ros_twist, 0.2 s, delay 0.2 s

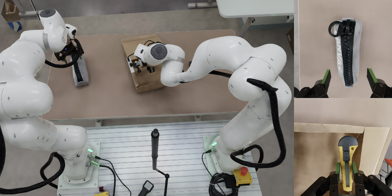R 457 12 98, 46 17 -87, 82 30 49, 24. L 476 418 127, 0 -1 -100, 29 -96 1, 81. Camera -272 22 1138, 43 -1 -90, -5 -100 -2

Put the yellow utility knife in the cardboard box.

right_twist: {linear: {x: 0.020, y: 0.004, z: -0.101}, angular: {x: 0.00, y: 0.00, z: 0.00}}
right_gripper: {position: 0.000}
left_twist: {linear: {x: 0.000, y: 0.000, z: 0.000}, angular: {x: 0.00, y: 0.00, z: 0.00}}
left_gripper: {position: 0.081}
